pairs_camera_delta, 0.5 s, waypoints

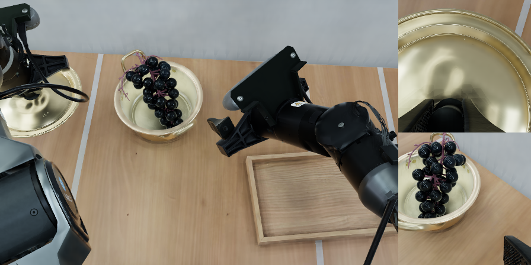R 56 -40 629, -51 -21 84, 74 -60 30, 84. L -285 -75 669, -9 16 98, 96 -26 13, 22. Camera 707, 0 -46 -89

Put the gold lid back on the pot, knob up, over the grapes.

R: position x=+6 y=+4 z=-3 rotation rx=-0.2 ry=-1.3 rz=+0.3 grip=+1 | L: grip=-10
